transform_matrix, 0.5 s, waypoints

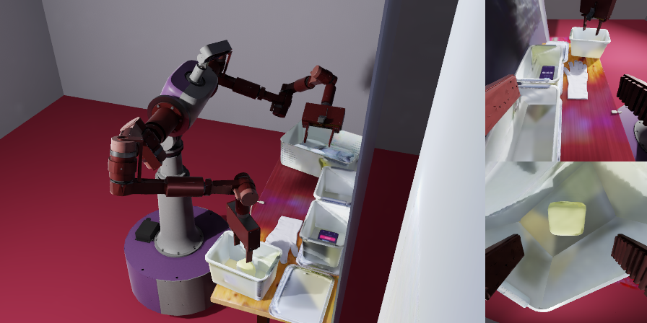R 496 -518 144, 0 0 -100, 68 -73 0, 82. L 657 -13 310, -3 -87 -50, -100 3 0, 90. Base. Head -18 51. Camera 826 -1639 1311, -23 79 -56, 96 28 0
right matrix: 0.732 0.682 0.003 0.496 0.682 -0.732 0.001 -0.518 0.003 0.001 -1.000 0.144; gripper: 0.082
left matrix: -0.014 -0.999 -0.029 0.657 -0.495 0.032 -0.868 -0.013 0.869 0.003 -0.495 0.310; gripper: 0.090
base: 0.000 0.000 0.000
head: -0.323 0.886

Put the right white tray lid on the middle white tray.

right matrix: 0.795 0.591 0.141 0.588 0.586 -0.807 0.076 -0.514 0.158 0.022 -0.987 0.187; gripper: 0.069
left matrix: -0.006 -0.999 -0.033 0.657 -0.499 0.031 -0.866 -0.013 0.866 0.011 -0.499 0.310; gripper: 0.091
base: 0.000 0.000 0.001
head: -0.320 0.885
